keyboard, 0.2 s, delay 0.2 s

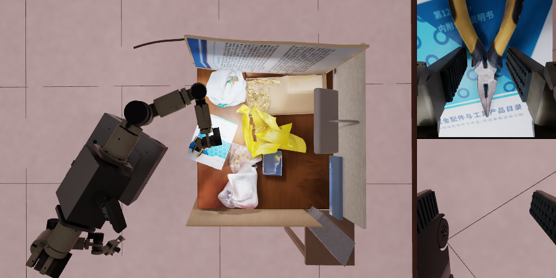R -666 2251 -705, 18 97 -15, -54 -3 -84, 76. L -97 1966 -18, 0 100 0, -82 0 58, 38. Base. Head 47 62. Camera 1989, -3 100 0, 100 3 0

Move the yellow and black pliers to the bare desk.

L> r6 x38
